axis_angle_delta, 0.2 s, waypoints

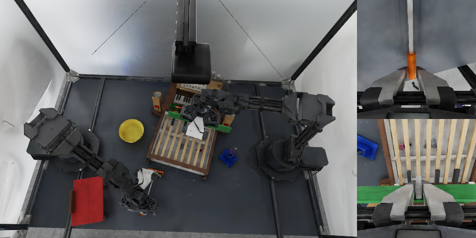R 86 -79 181, -8 2 -100, 24 97 0, 10. L -247 136 38, -26 -11 -96, -21 -96 17, 15. Camera -283 6 998, 43 0 -90, 4 -100 2

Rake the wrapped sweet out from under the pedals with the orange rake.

right position: 0.0 0.0 0.0; rotation: -0.99 -0.04 0.16 0.1; gripper: 0.0
left position: -1.3 0.3 -0.4; rotation: 0.91 0.01 0.41 0.6; gripper: 0.0
